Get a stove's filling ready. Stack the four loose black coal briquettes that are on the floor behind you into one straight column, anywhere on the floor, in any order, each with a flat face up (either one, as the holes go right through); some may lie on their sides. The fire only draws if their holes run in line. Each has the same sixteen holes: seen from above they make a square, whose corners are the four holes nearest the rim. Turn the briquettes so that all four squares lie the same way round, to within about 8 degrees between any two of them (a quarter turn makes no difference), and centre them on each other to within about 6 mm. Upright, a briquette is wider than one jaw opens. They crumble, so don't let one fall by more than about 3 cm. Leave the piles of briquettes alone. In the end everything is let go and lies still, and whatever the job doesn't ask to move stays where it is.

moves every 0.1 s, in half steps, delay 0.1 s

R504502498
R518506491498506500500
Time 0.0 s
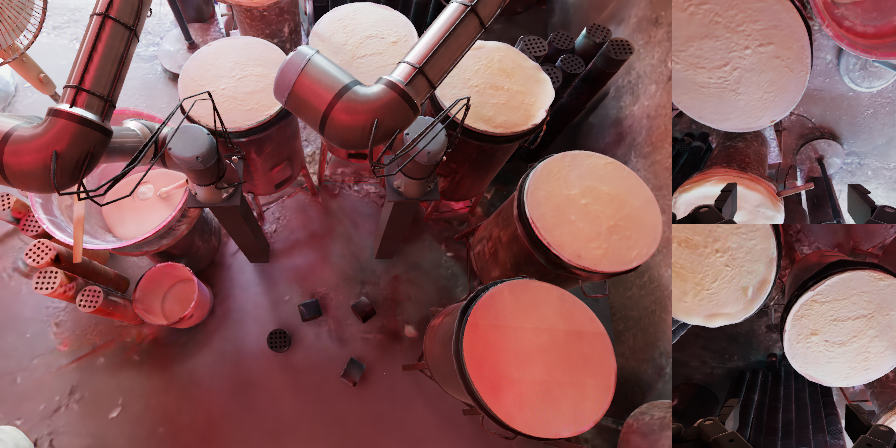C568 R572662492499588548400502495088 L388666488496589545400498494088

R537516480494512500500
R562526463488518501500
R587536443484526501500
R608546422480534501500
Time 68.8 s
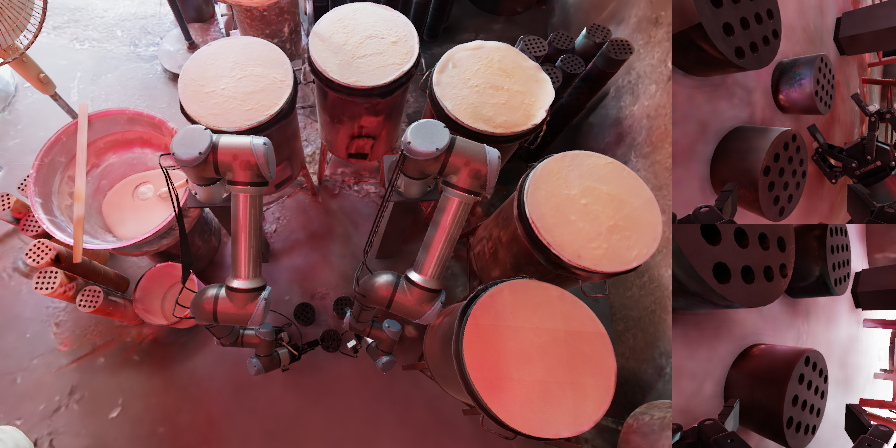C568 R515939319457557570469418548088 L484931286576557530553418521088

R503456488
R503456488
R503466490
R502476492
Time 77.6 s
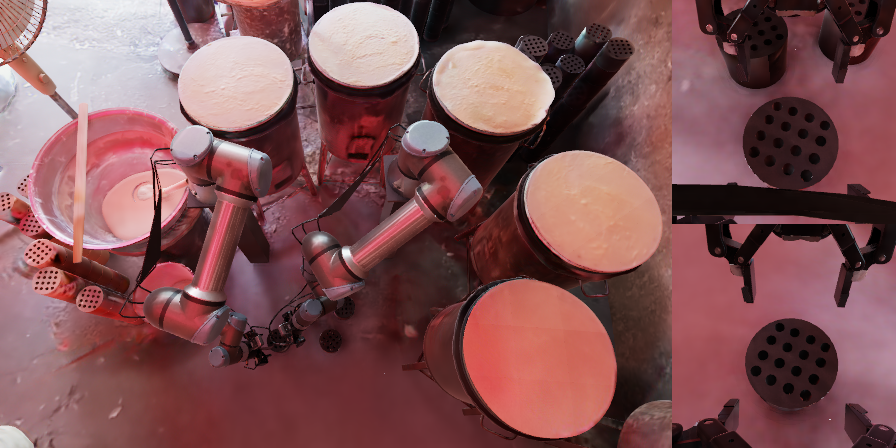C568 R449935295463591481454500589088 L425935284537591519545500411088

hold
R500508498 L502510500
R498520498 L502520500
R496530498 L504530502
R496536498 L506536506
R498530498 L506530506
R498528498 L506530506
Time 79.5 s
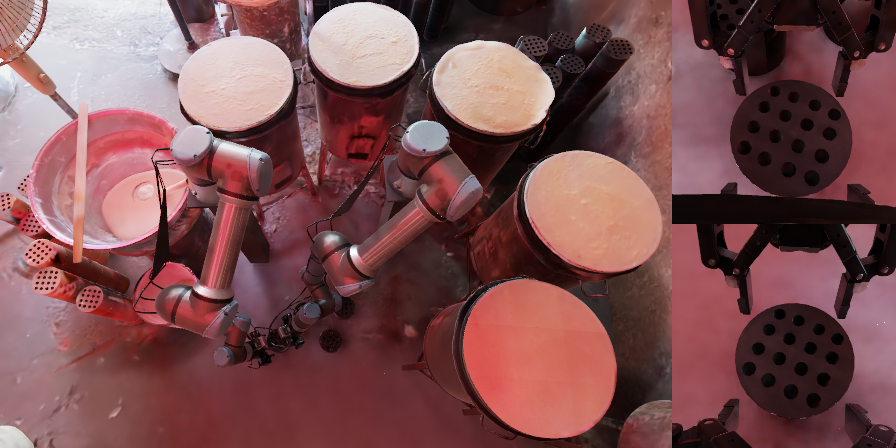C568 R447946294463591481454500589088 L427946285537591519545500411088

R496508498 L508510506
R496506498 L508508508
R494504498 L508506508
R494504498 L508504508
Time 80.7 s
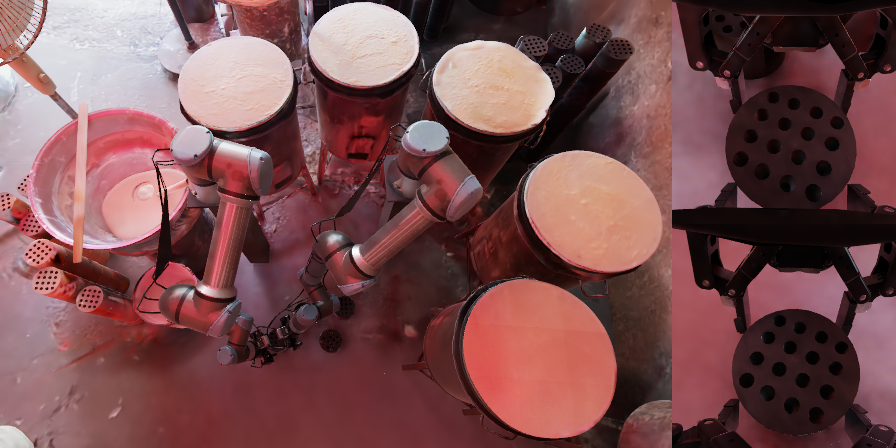C568 R444948293463591481454500589088 L429947286537591519545500411088

R496500500 L506502508
L504502506
L504502506
L504502506
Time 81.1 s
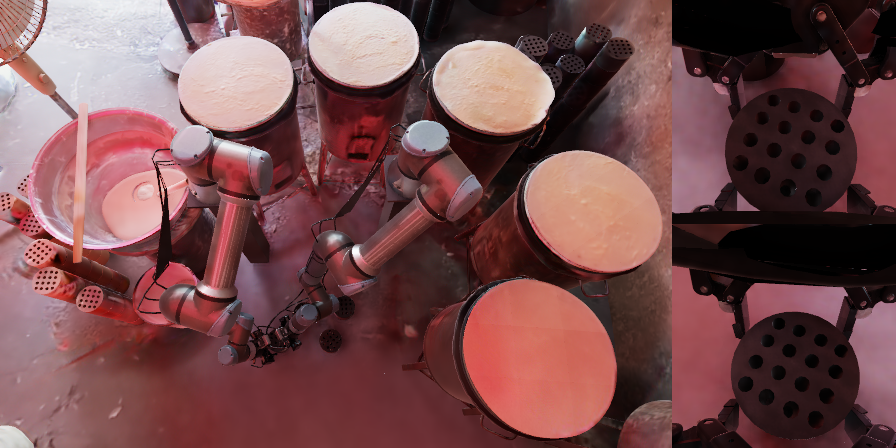C568 R444948293463591481454500589088 L430947286537591519545500411088

L504502506
L502502504
hold
hold
hold
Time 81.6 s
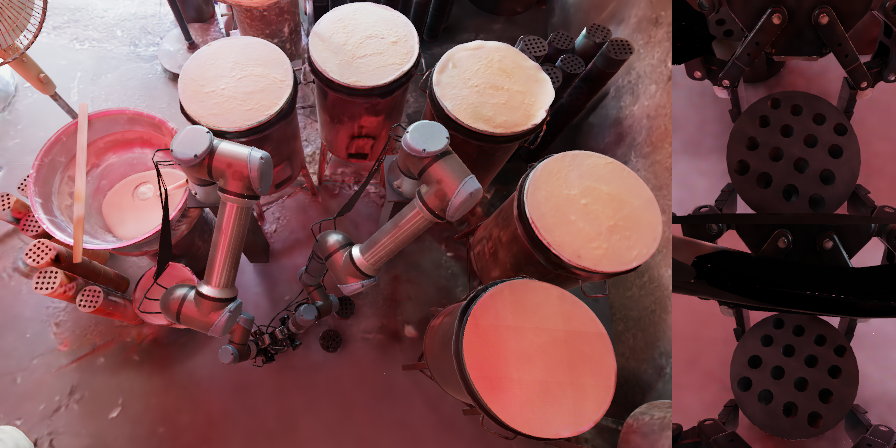C568 R444948293463591481454500589088 L430947287537591519545500411088

hold
hold
R500498498500500500473 L498496498500500500473
R500494500500500500473 L500494498500500500473
R500490500502500500473 L500488498500500500473
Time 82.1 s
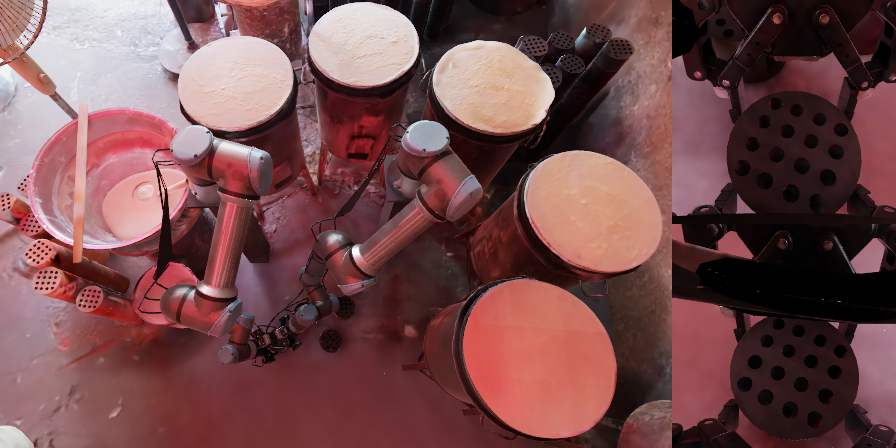C568 R444948293463591481454500589088 L430947287538591519545500411088

R498484498 L500484498
R496476496500500500479 L498478500500500500475
R496470494500500500479 L498472498500500500475
R498466494500500500479 L498468498500500500475
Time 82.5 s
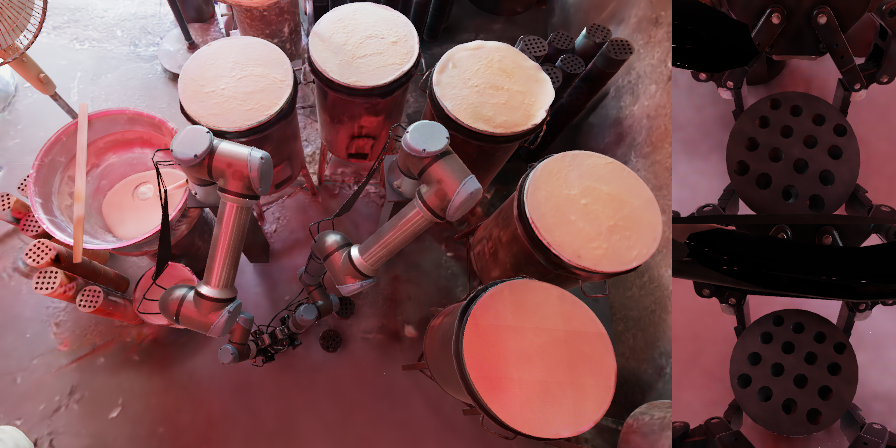C568 R444946293463591481454500589082 L430945287538591519545500411085

R498460494 L498462498
R498468496 L500470498
R498476496 L500478498
R498484496 L500486498
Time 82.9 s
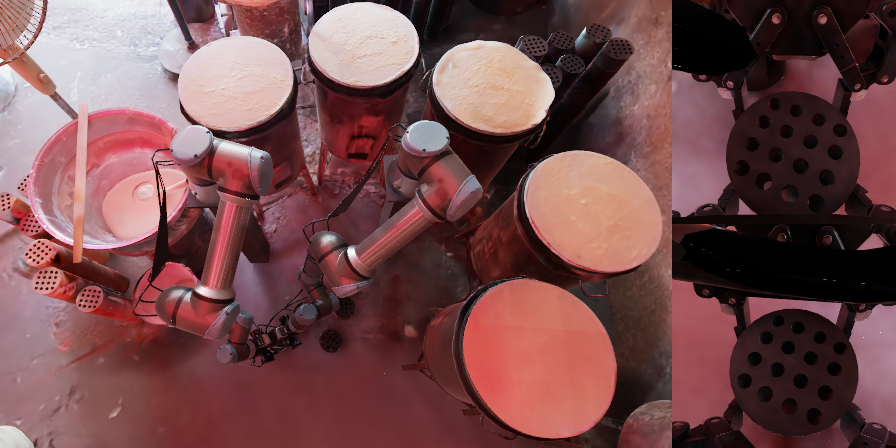C568 R444942293463591482455500589082 L430942287538591519545500411085

R498490496 L498492498
R496494494 L498496498
R496496494
R496496496
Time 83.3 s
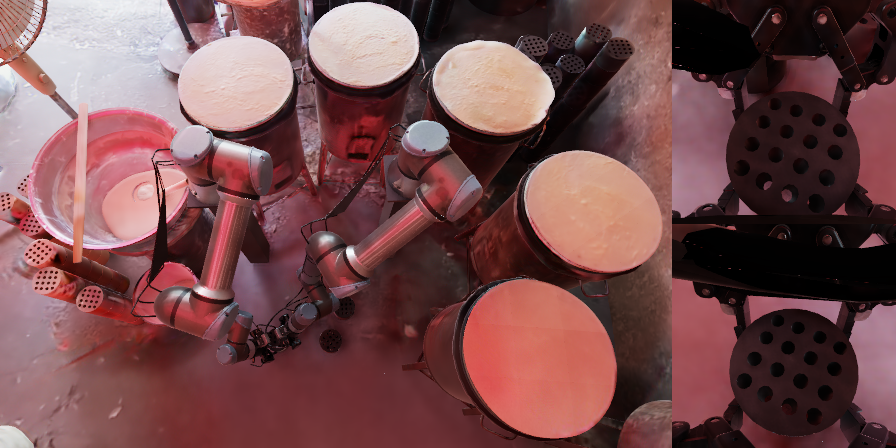C568 R444941293463591482455500589082 L430941287538591519545500411085

R498498496
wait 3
R508492498500506500490 L508494504500506500490
R516484497500512500490 L516486505500512500490
R526476497500518500490 L524478507500516500490
R532472494500520502490 L528472508500520500490
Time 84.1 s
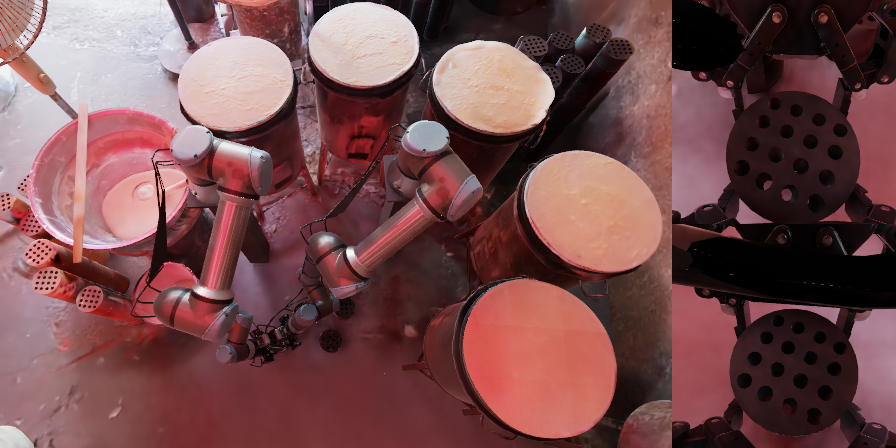C568 R445940293463591483457500590082 L431940287538591518542500409085

R534470494500522502490 L532470508500522500490
R532472494500520502490 L530472506500520500490
R534474494500520500490 L534474508500520500490
R538476494500522500490 L536476508502520500490
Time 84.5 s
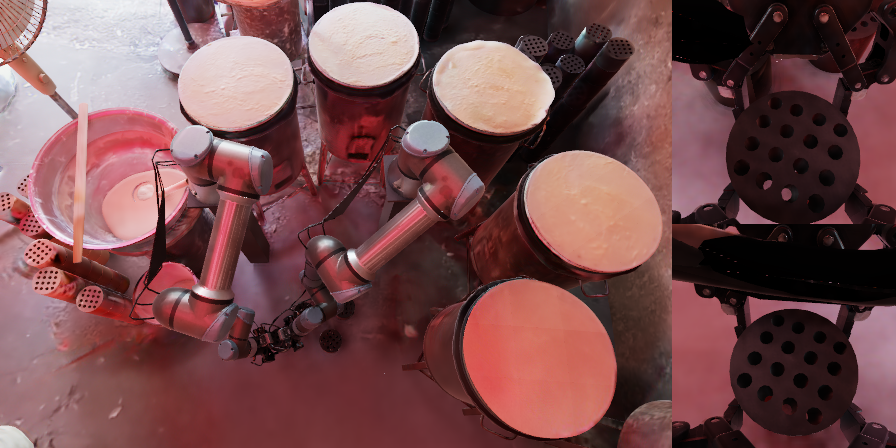C568 R449937292461591486465499594082 L434936287539591514534500406085

R540476496500522500490 L540478508502522500490
R542476496500524500490 L543478510502524498490
R544476496498524500490 L543478510502524498490
R538480496498522500490 L539480510500522498490
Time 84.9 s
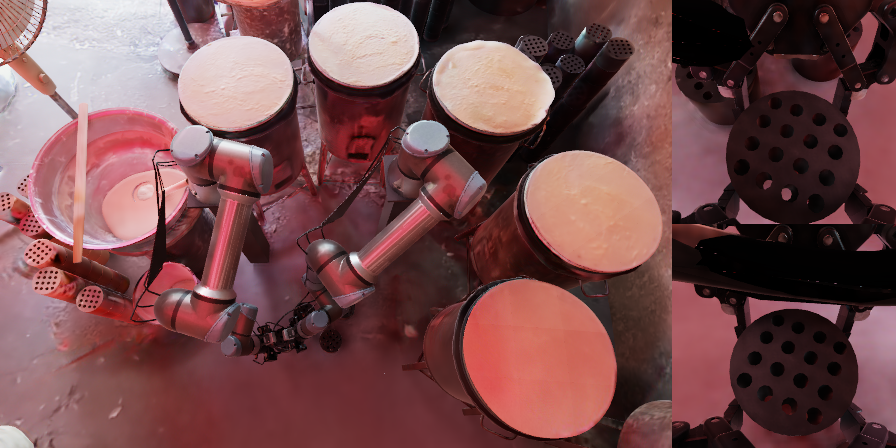C568 R454934291460591490474499597082 L439933287540591510525500403085

R538480494498522500490 L538480508500520500490
R538480494500522500490 L540480508500520500490
R540480494500522500490 L542480508500522500490
R542480496500522500490 L545480510502522500490
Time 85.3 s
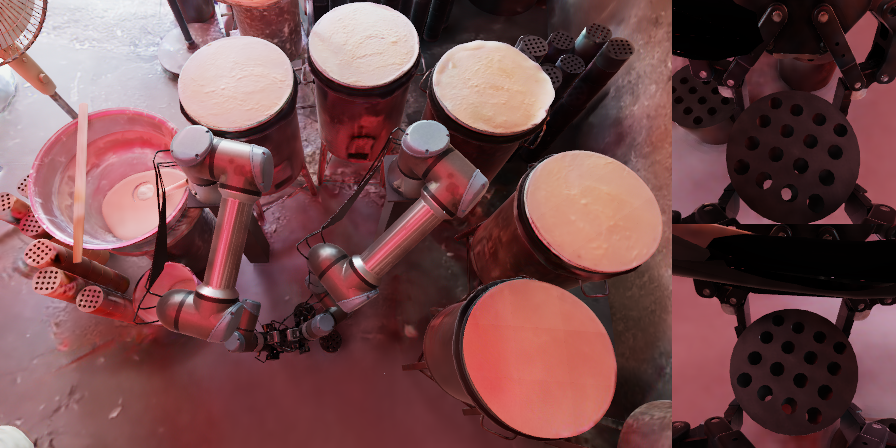C568 R458931290459591493483500599082 L443931288541591506517499401084

R544480496500522500490 L547480510502524500490
R540482496500520500490 L543482510502522498490
R542482496500520500490 L545484510502520498490
R542484496500520500490 L546484508500520498490
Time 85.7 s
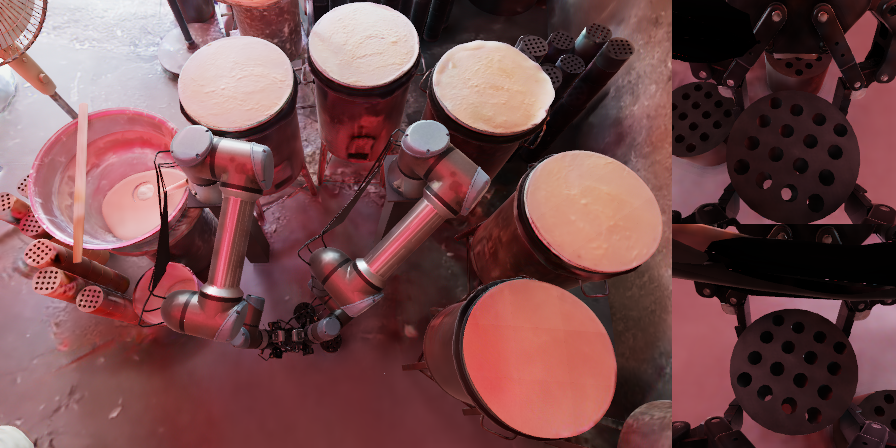C568 R463929290458591496491500600082 L447929288541591503508500400084

R544484496500520500490 L548484507500520500490
R546484496500520500490 L550484507500520500490
R546484496500520500490 L551486509500520500490
R546486496500520500490 L551486509500520498490
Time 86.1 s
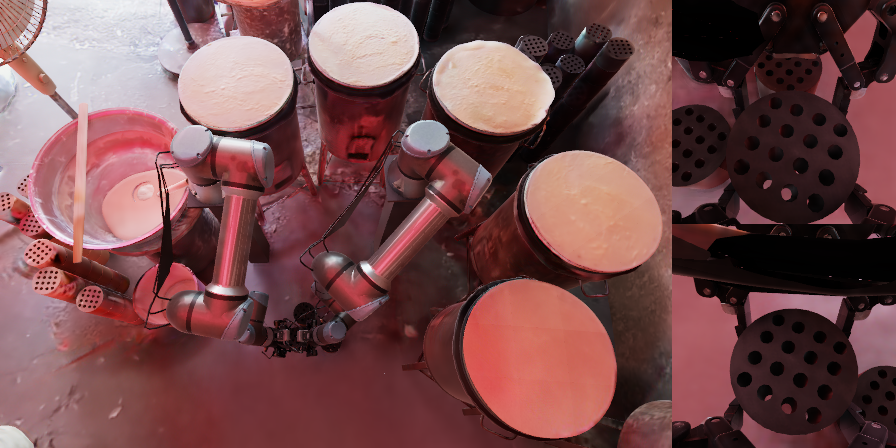C568 R468927289458591500499500600082 L452926289541591500500499400084

R542486498500520500490 L549488509502518498490
R544490498502518500490 L549490509502516498490
R544492500502516500490 L551492509502514498490
R546494500502514500490 L551494509502514500490
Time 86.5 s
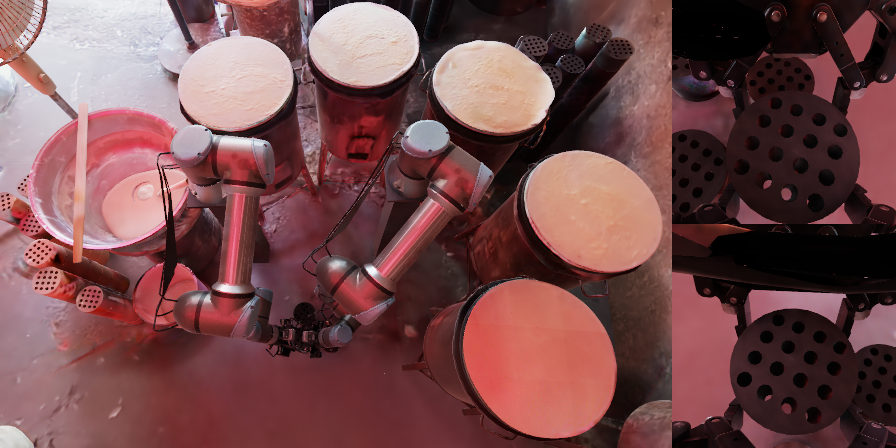C568 R474925288458591503508500600082 L458925289541591496491500400084

R546494500500514500490 L553494509500514500490
R548494501500514500490 L555496509500514500490
R548496501500514500490 L555496509500512500490
R548496499500514500490 L555496509500512498490
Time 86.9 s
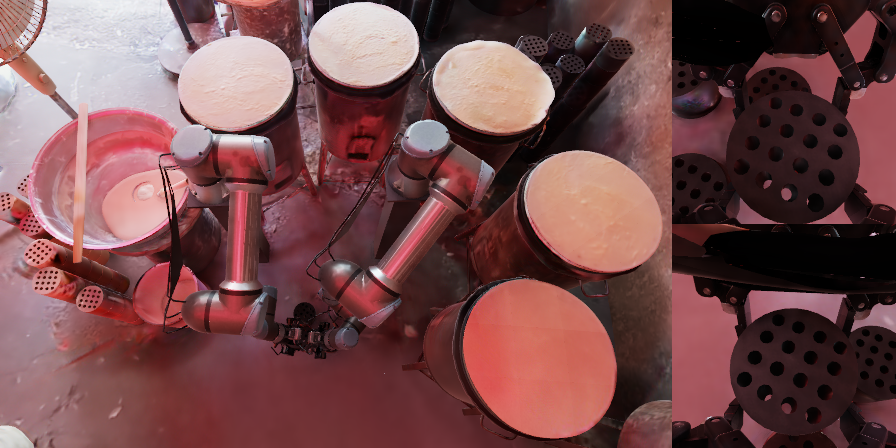C568 R480924287459591506514500599082 L464924289541591494486500401084

R546496500500514502490 L554496507500512498490
R538496500502510502490 L544498508500510498490
R538498500502510500490 L544500508500510498490
R538500502502508500490 L544500508500508500490
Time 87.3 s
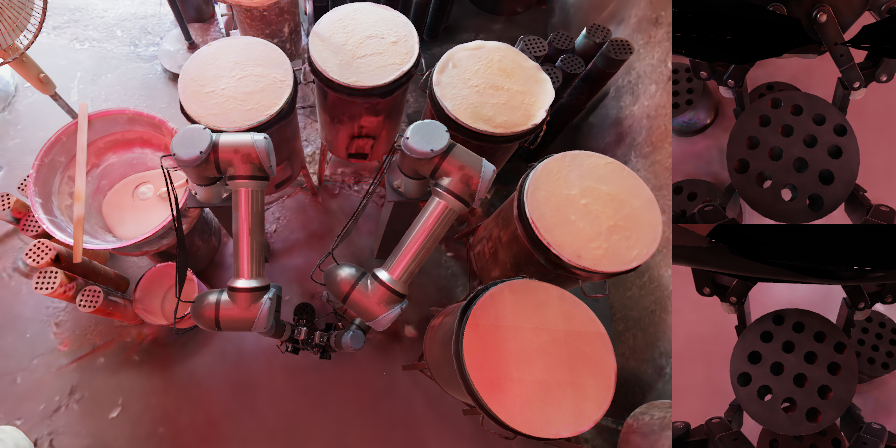C568 R485924287459591508519500598082 L470923290541591491481499402084

R540500502500508500490 L546502506500508500490
R540502502500508500490 L548504505502508500490
R540502502500508500490 L546504506502506500490
R536502500500508500490 L544504506502506498490
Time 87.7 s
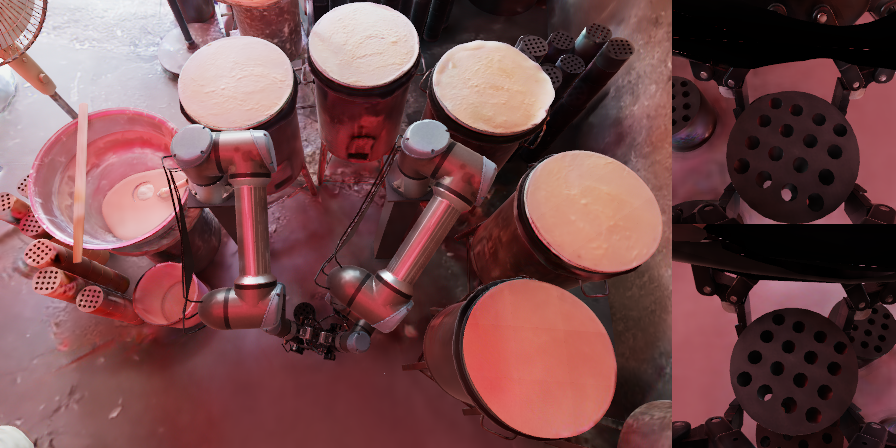C568 R491924287459591509521500598081 L475923290540591490478499403084

R534502500500508500490 L540504506500506498490
R530502502500506502490 L536504506
R526502503500506502490 L534504506500504500490
R524502503 L530504506500504500490
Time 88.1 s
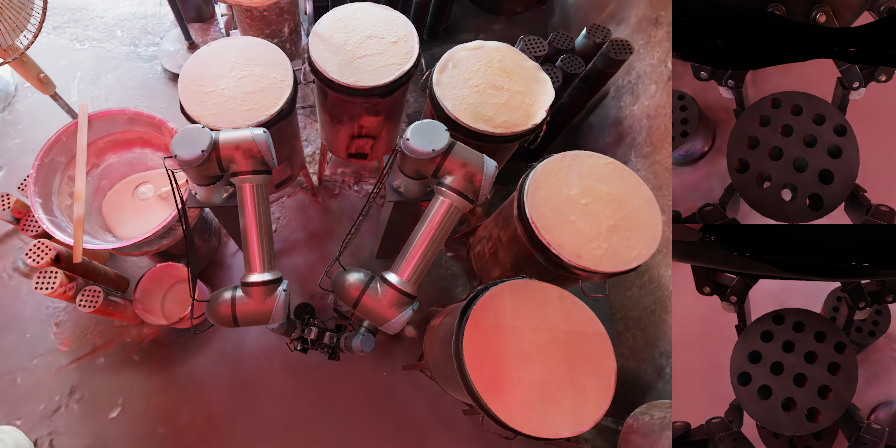C568 R494924286460591510524500597081 L479923290540591489475500403084

R520502503502504500490 L528504506
R518502503 L526504507
R514502503502504500490 L522504505500504500490
R512502501 L520504505
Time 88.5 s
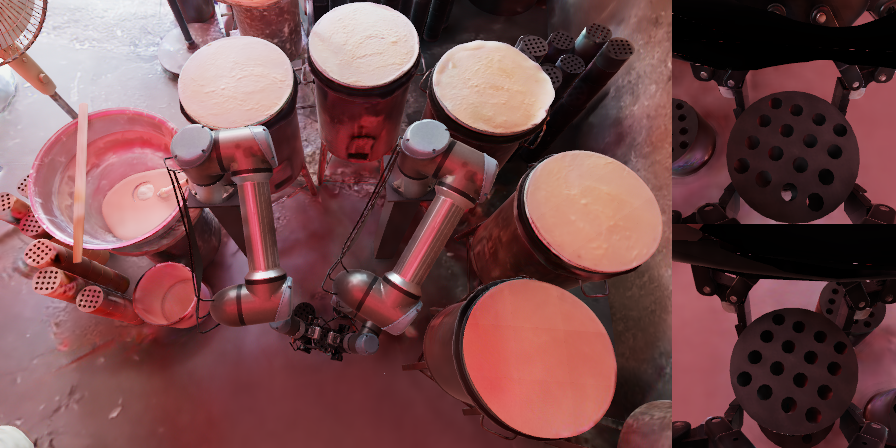C568 R497924286460591511525500597081 L482923290540591489474500404084

R510502501 L518504505
R510504501 L516506505
R508504502500504502490 L516506503
R508504502 L514506505500502498490
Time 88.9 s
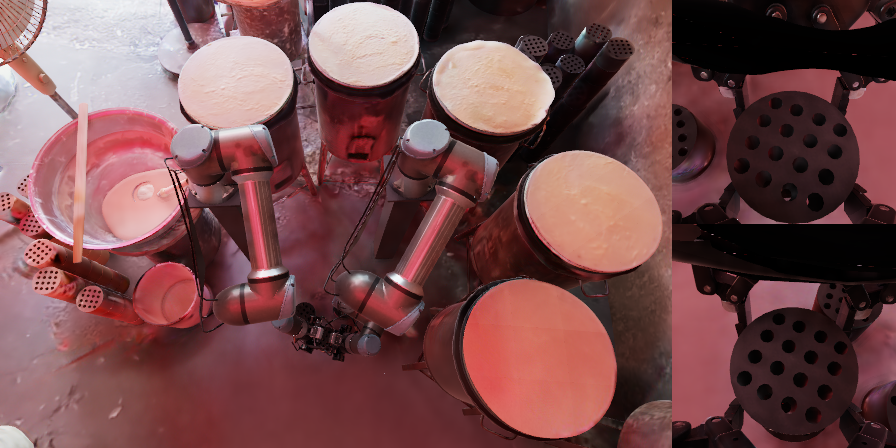C568 R499924286460591511526500596081 L484924290540591488472499404084

R506504504 L514506505
R504506504 L512508507
R504506506 L512508507
R504506506 L512508507
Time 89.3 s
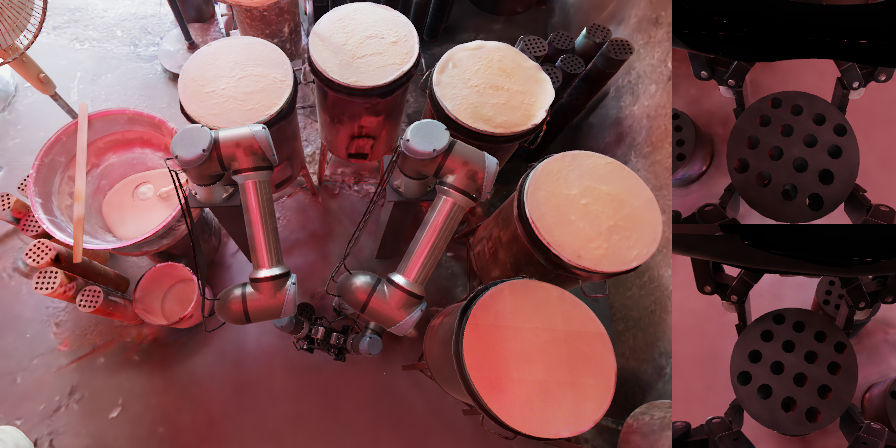C568 R500925286460591511527500596081 L485924290540591487472499404084

R504506504 L512506505
R504504504 L510506505
R504504504500502500490 L510506505
R504504504 L510506507502502500490
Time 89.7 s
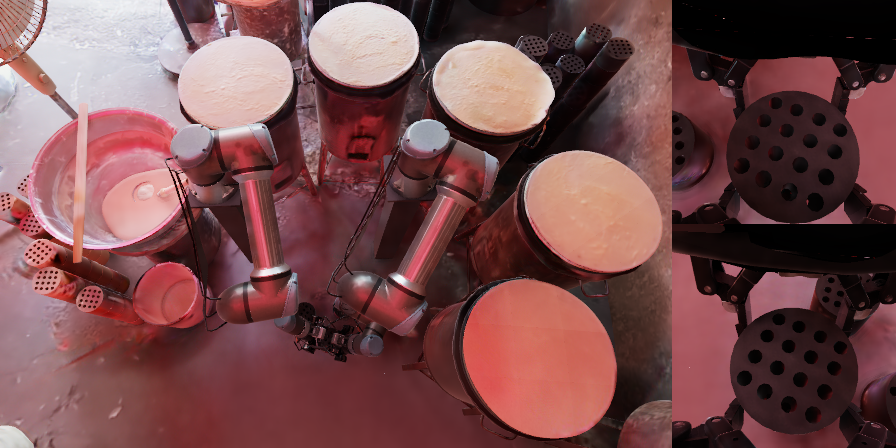C568 R501925286460591511527500596081 L486925290540591487472499404084

R504506506 L510506507
R504506506502504500490 L512506507
R504506506 L512506507
R502504504 L510506507
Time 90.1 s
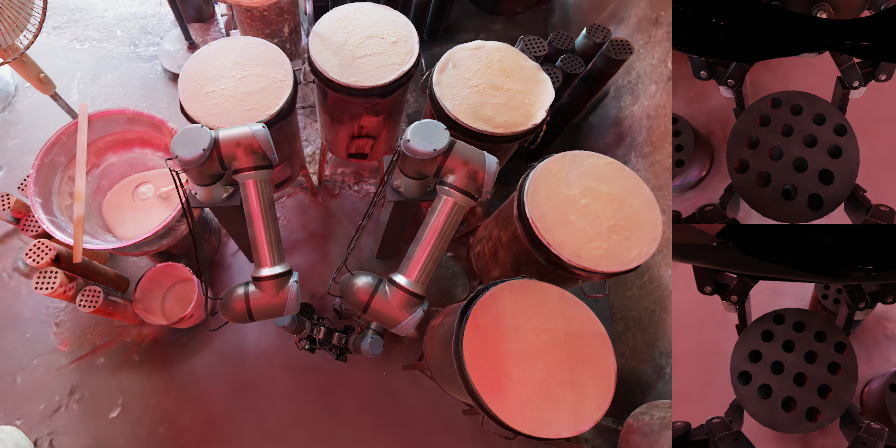C568 R502925286460591512528500596081 L487925290539591487471499404084

R500504504 L508504506
R498502506 L506504506
R496502504 L504504506
R496502504 L504502506
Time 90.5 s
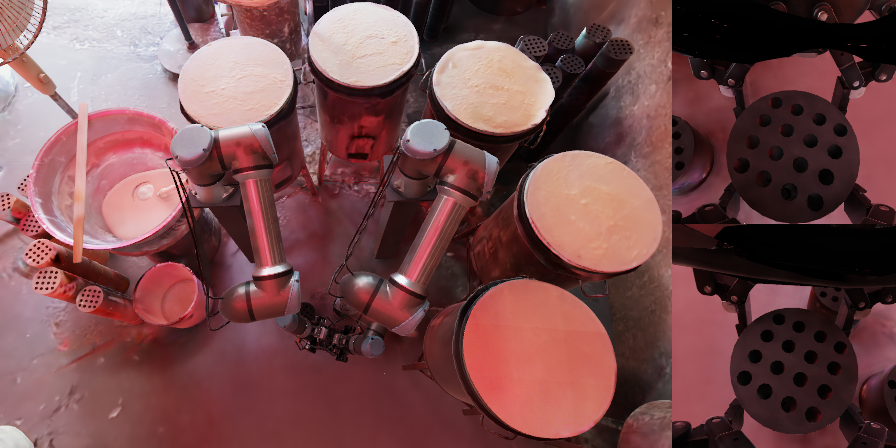C568 R503926286460591512529499596081 L487925290539591487470499404084

R496502504 L504502506
R496502504 L504502506
R496502504 L504502506
R496502504 L504502506
R496502504 L504502506
R496502504 L504502506
R496502504 L504502506
R496502504 L504502506
R496504506 L504504506
R498506506 L504506506
R498508506 L504508506
R498508506500498502490 L504510506
R498510506 L504510506
R498510506 L504510508500498498490
R498510506 L504510506
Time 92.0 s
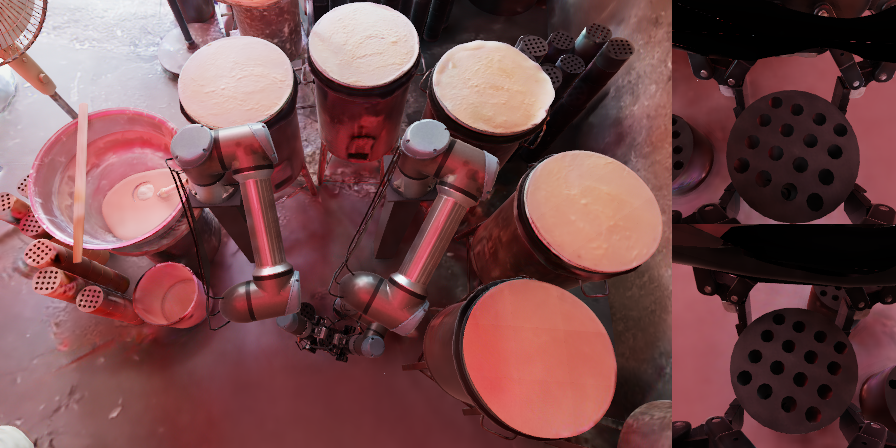C568 R503926286460591512528500596081 L487926290539591487471499404084

R498510506 L504510506
R498510506500498500490 L504510506500496498490
R498510506 L504510506
R498508506 L502510506
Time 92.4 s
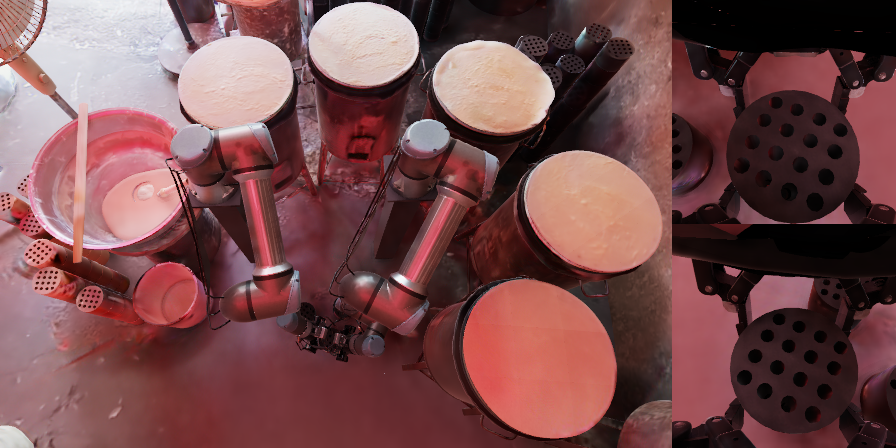C568 R503928286460591512527500596081 L487927290540591487471499404084

R498508506 L502508506
R498506506 L502506506
R498504506 L502504506
R498504504 L502504506
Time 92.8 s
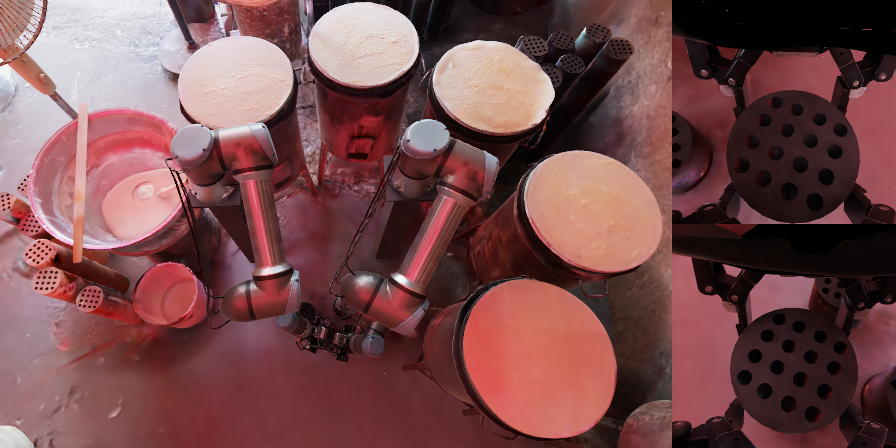C568 R503928287460591512527500596081 L487928291540591487472499404084

R498504504 L502504506
R498504504 L502504506
R498502504 L502504506
R498502506 L502504508
R498502506 L502504508
R498502506 L502502508
R498502506 L502502508
R498502506 L502502508
R498502504 L502502506
R498502504 L502502506
R498502502 L502502504
L502502504
L502502504
R498502500500500500514 L502502502500500498514
R500500498500500500508 L500502500500500498505
R500500498500500500508 L498500500500500498505
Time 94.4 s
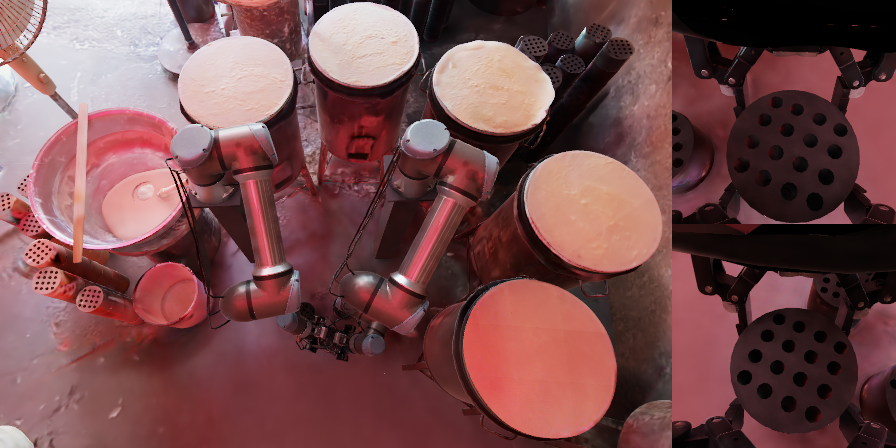C568 R503928287460591512527500596081 L487928291540591488472499404084

R502500496500500500508 L498500500500500500505
R506500496500500500507 L494500500500500500505
R510502497 L490500499
R518498497 L482496501
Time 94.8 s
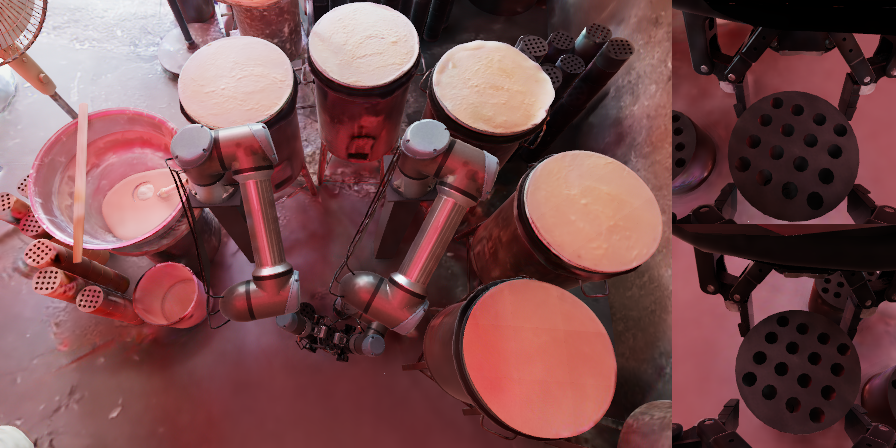C568 R503928286460591511527500596088 L487928291541590488472500404088

R522494495 L476492501
R524484495 L476482501
R522478497 L478474499
R518470499 L484466497
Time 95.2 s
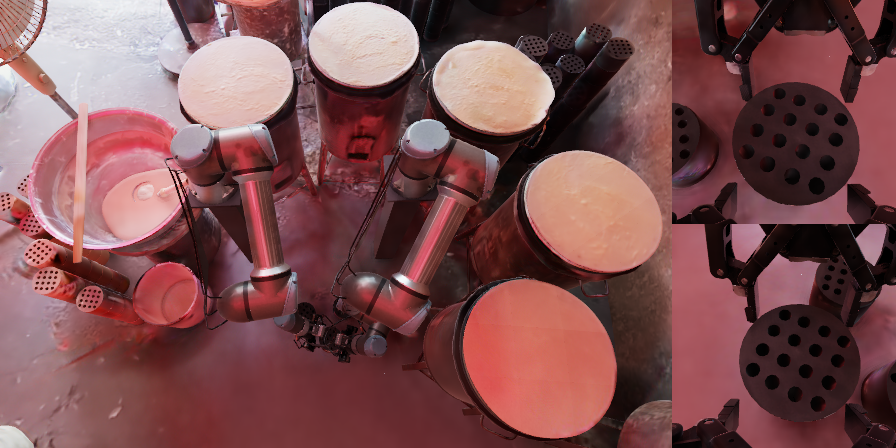C568 R505927285460591511527500596088 L485928292541591488472500404088

R516466499 L486462497
R512464499 L490458497
R512462499 L490458495
R510462499 L492458494
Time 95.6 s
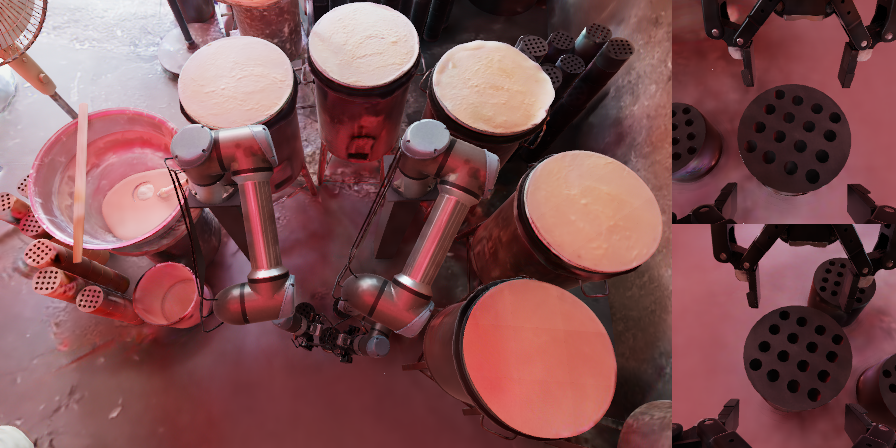C568 R507923285460591511527500596088 L483923293541591488472500404088

R510462499 L492458494
R510462501 L492456494
R508462502 L492456494
R508462502 L492456494
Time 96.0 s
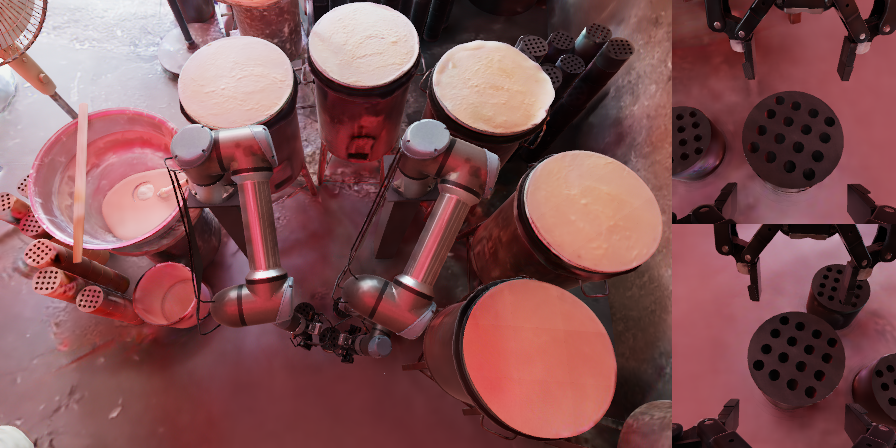C568 R508919285460591511527500596088 L482919293541591488472500404088

R508460502 L494456494
R508460500 L494458494
R508460500 L494458494
R508462500 L494458494
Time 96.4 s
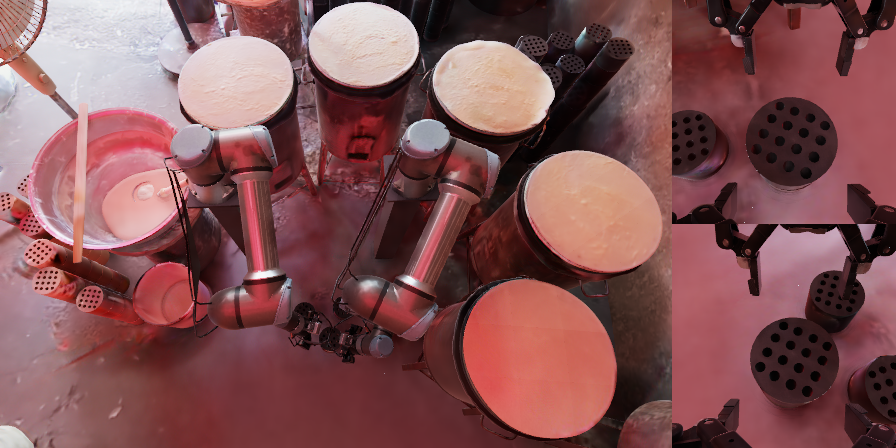C568 R509914284460591511527500596088 L482914293541591488472500404088

R508462500 L492456494
R508462502 L492456494
R508462502 L492456494
R508470502 L494466494
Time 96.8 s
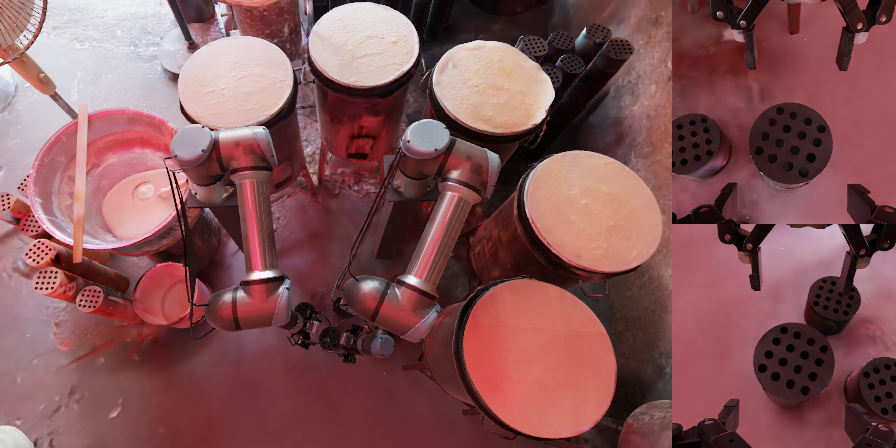C568 R509908284460591511527500596088 L481909294541591488472500404088

R506480502 L496476494
R504490502 L498486492
R502496502 L498492492
L500496492
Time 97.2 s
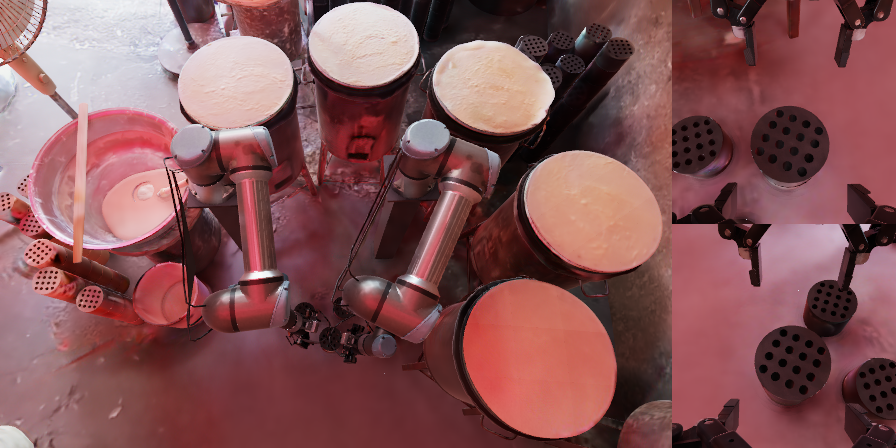C568 R510906284460591511527500596088 L480906294541591488472500404088

L500498494
hold
hold
hold
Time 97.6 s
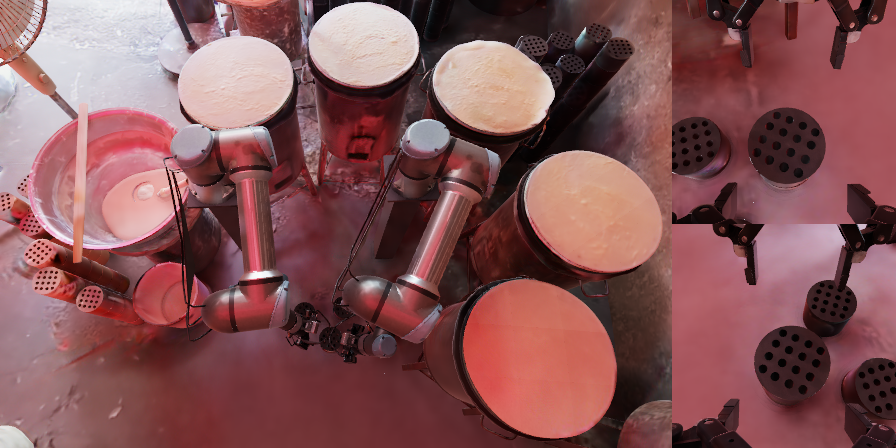C568 R510906284460591512527500596088 L480905293541590487472499404088

hold
hold
hold
L500502504
L500502504
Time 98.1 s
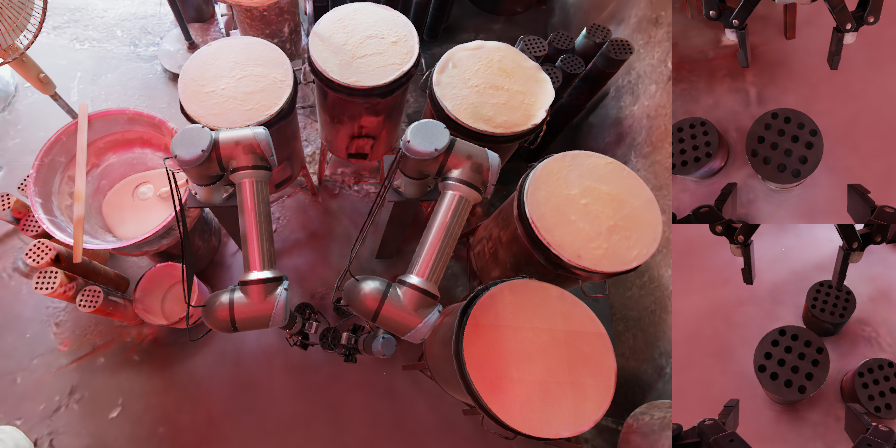C568 R510906284460591512527500596088 L480905292541590487472499404088

L500502504
L515516521500500498500
L548548566498502492500
L587584627495504484500
L613610692493506478500
L593592669493506480500
